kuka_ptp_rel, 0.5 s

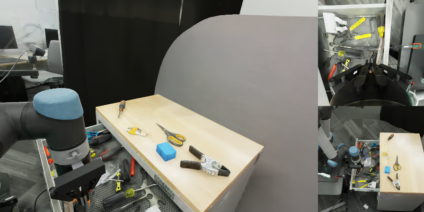R joints -208 -72 147 -168 -90 61, 371 -47 -30, 5 -2 -100, -100 -1 -5, 1. Camera 318 -375 390, 61 68 -41, 77 -64 9

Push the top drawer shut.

PTP_REL {A1 17.87, A2 8.62, A3 -15.06, A4 2.08, A5 0.59, A6 17.88}
GRIP(0.0)
